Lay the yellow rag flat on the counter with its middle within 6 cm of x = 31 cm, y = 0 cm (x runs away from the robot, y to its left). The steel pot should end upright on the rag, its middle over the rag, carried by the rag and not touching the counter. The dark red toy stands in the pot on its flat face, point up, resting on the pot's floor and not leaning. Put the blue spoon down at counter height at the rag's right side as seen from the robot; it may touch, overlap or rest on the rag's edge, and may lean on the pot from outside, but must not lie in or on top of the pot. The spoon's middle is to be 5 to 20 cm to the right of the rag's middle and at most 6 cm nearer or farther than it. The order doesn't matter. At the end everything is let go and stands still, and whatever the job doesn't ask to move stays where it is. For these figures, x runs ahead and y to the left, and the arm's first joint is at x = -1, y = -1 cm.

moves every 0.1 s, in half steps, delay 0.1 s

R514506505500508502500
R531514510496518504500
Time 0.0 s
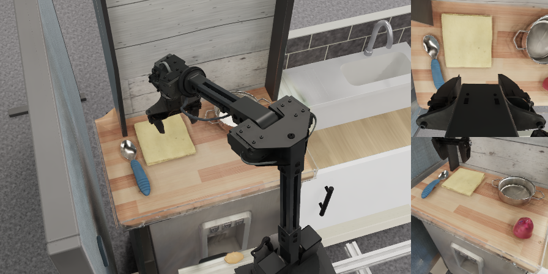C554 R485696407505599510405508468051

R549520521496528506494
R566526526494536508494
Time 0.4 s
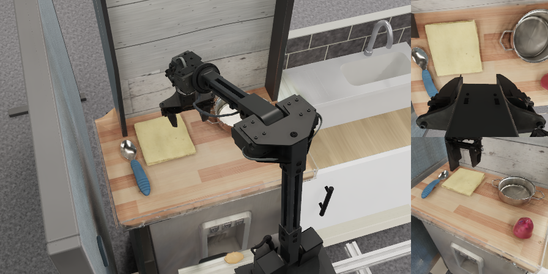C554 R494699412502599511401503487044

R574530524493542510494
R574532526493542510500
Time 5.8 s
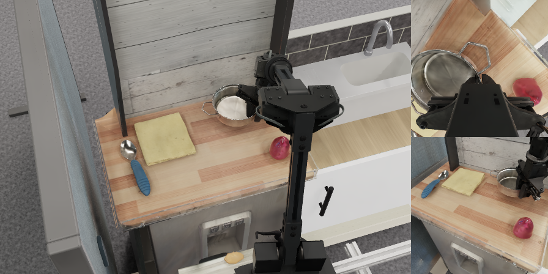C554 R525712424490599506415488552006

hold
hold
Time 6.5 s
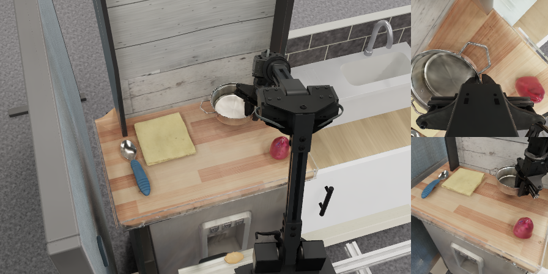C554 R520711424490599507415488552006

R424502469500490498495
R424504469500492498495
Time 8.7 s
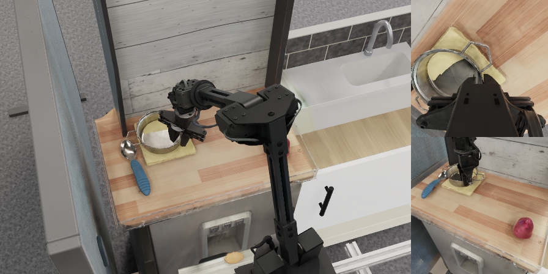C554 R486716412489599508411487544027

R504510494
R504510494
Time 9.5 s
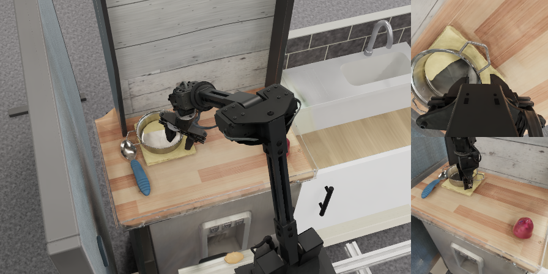C554 R486718412490599507411488544029

hold
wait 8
R498506500502500502500
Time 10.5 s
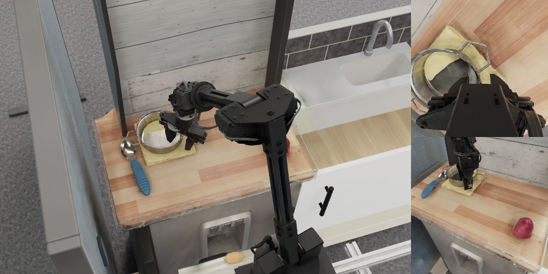C554 R486718412489599507411487544029

R498512500502500506500
R500514498502500508500
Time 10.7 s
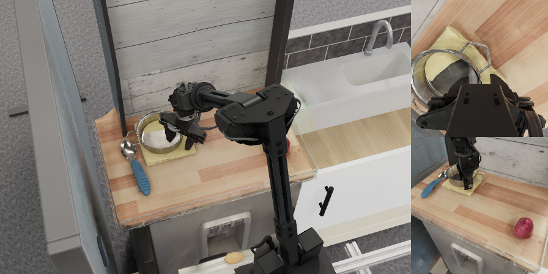C554 R486719412487599508411485543029

R502514500502502508500
R502508500
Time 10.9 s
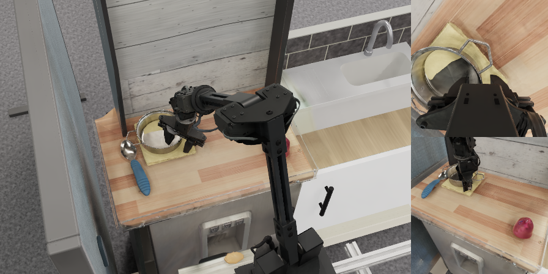C554 R485720411484598510411481542029

hold
R524504497
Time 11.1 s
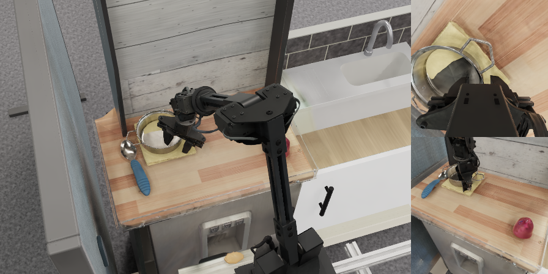C554 R485720412484598510411481542029

R546502495
R564500496
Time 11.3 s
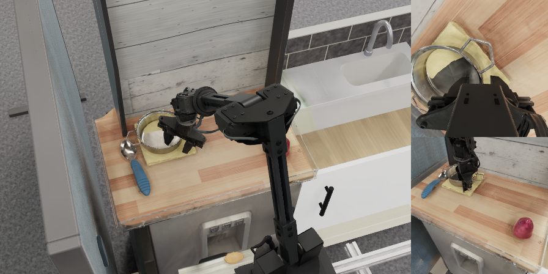C554 R488720411482598510411480541029

R572502496
R550502497
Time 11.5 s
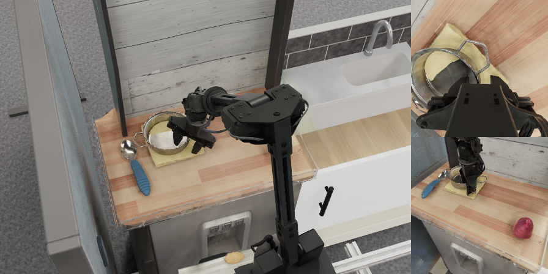C554 R493720411482598510411480542029

R546504495
R546504493
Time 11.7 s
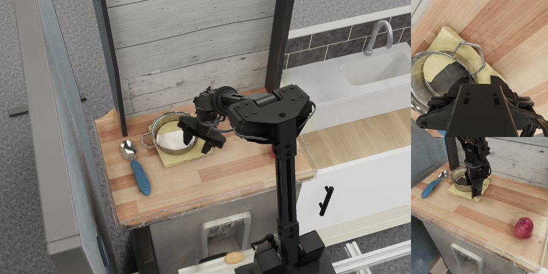C554 R496720411482598510411480542029

R548502493
R534502496
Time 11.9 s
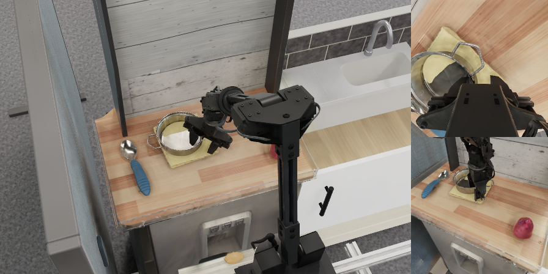C554 R500720411483598510412480542029

R528504496
R528504494
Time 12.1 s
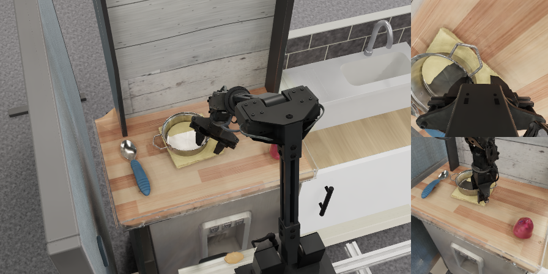C554 R501720411483598510411480542029

R528502494
R528502494
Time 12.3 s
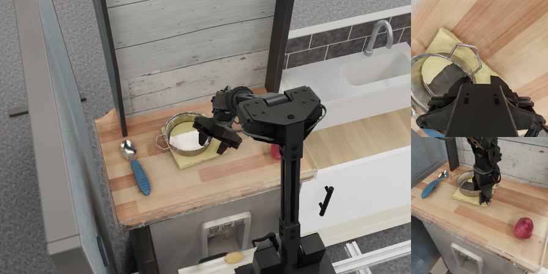C554 R503720411483598510412480542029

R524504495
R524502497
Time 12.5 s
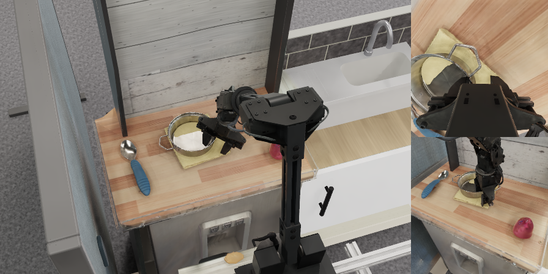C554 R505720411483598510412480542029

R524502495
R520502495
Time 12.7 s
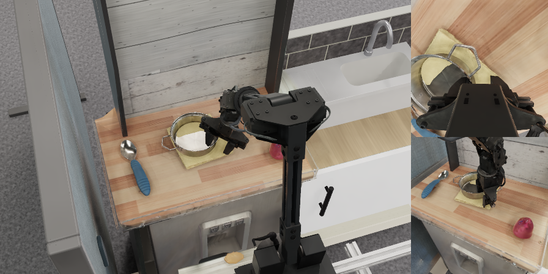C554 R507720411483598510412480542029

R514504495
R508502498
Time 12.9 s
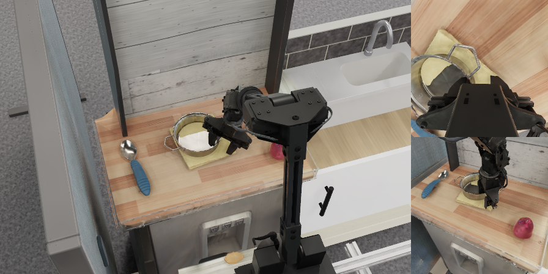C554 R507720411483598510412480542029

R508502496
R506502496
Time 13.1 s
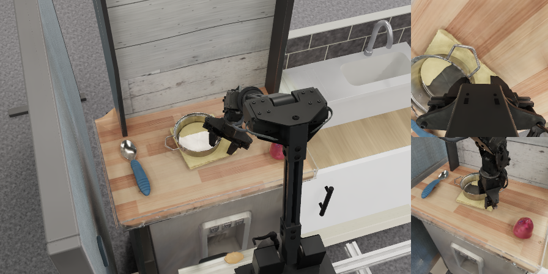C554 R508720411483598510412480543029

R506502496
R506502498
R504502498
hold
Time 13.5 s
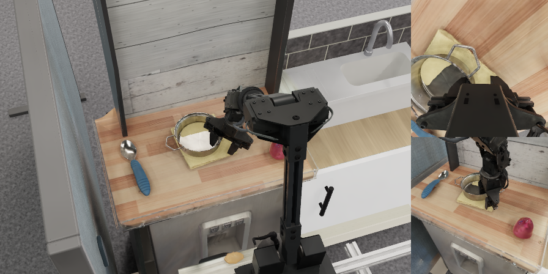C554 R508720411483598510412480543029

hold
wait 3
R500472500
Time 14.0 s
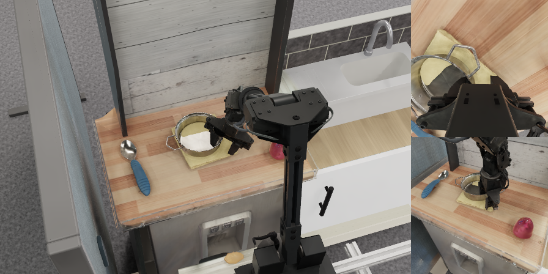C554 R508720410484598509412481543029

R500446498
R522428501500504496505
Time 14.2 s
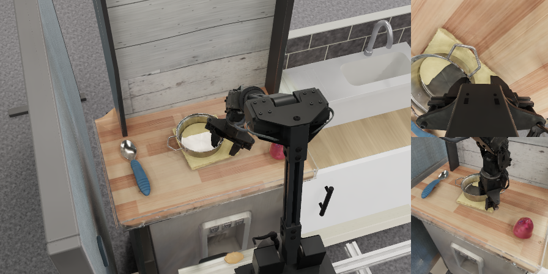C554 R509718408485599506411484542029

R541414510502508494505
R561440514504514492512
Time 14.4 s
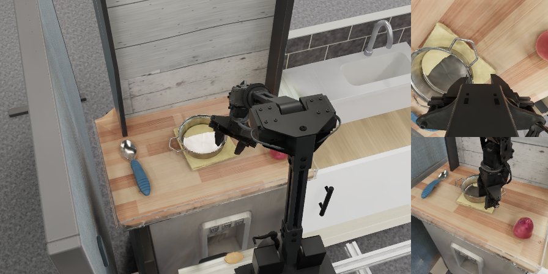C554 R515711406489599502411489545035

R569472520504516492509
R569488516500516492505
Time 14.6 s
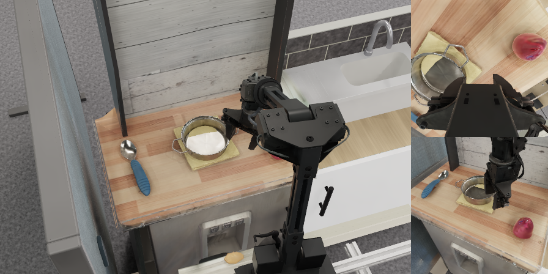C554 R522710407492600502414492550041

R545488513502512494500
R535488514502508496509
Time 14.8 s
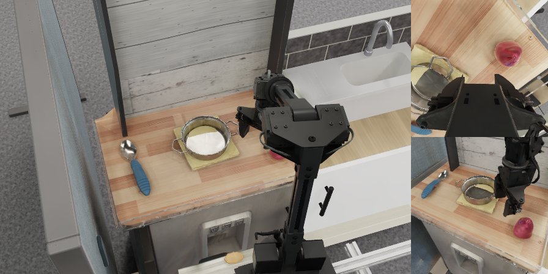C554 R527709407495600502415494553043

R533490512502506496509
R535490514502508496506
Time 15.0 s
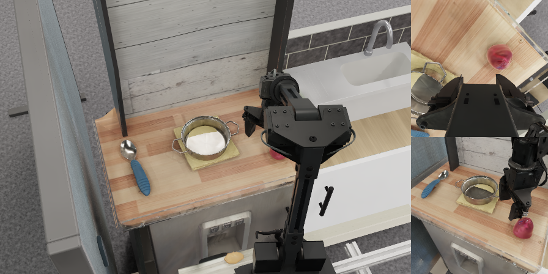C554 R530709407496600501417496555049

R527492512502508496500
R521492513502506496500
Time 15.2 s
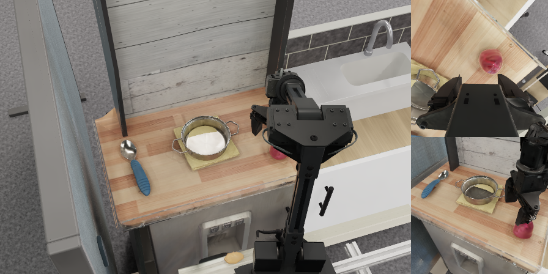C554 R533709407498600500418498557050

R515492513
R515492513504502498500
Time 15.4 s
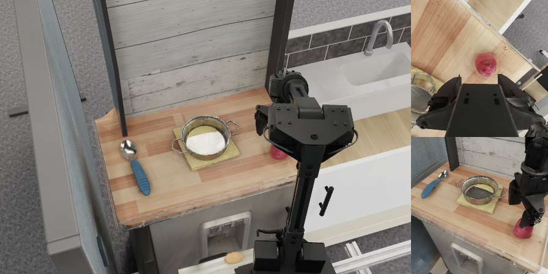C554 R534709408498600500418498558050

R513490513504504498500
R515490513
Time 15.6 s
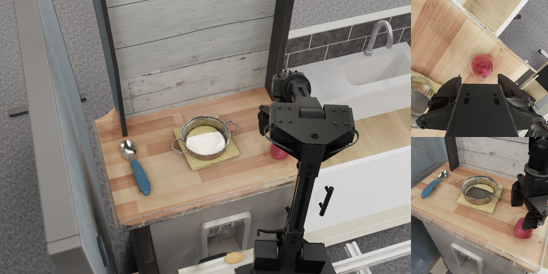C554 R536709407499600500419499559050

R513490513502502498500
R507492514
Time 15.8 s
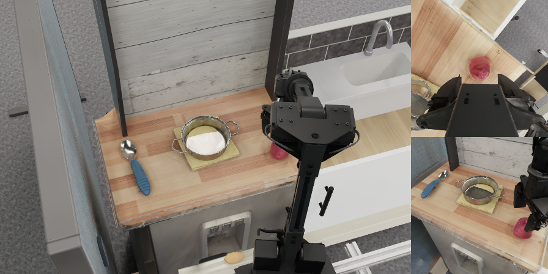C554 R538709408500600499420500560050

R501492512
R499490512
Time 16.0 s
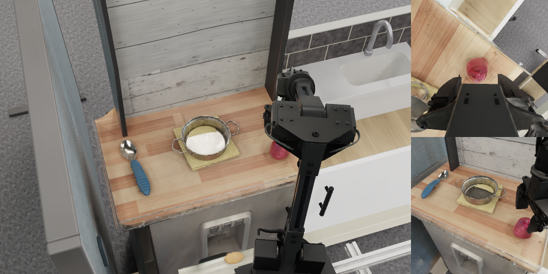C554 R538710408500600499420501560050

R499490512
R499490512
R497490512
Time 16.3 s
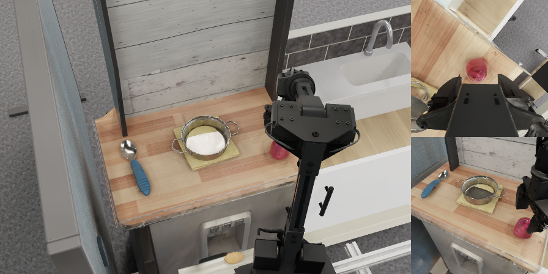C554 R538709408500600499420500560050

R497492510
R498496506
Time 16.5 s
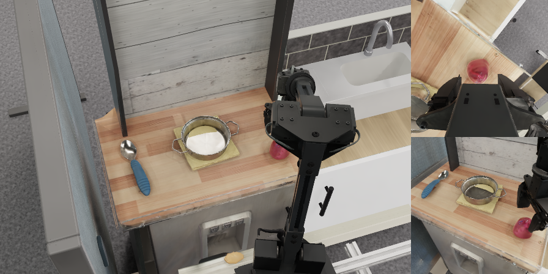C554 R538709409500600500420500560050

R498498504
hold
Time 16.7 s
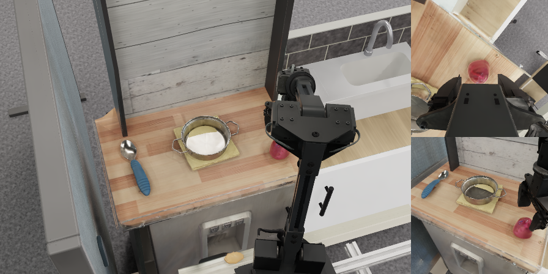C554 R538709409500600500420500560050

hold
R492522496
R488542493
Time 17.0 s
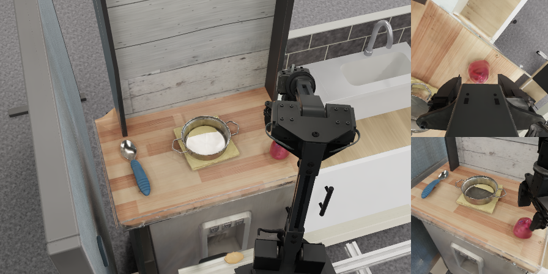C554 R538710410500600502420499560050

R490554493
R493556490
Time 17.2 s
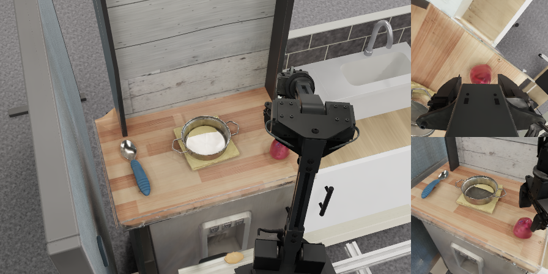C554 R538714410501600503420499560050

R494546492
R496538492
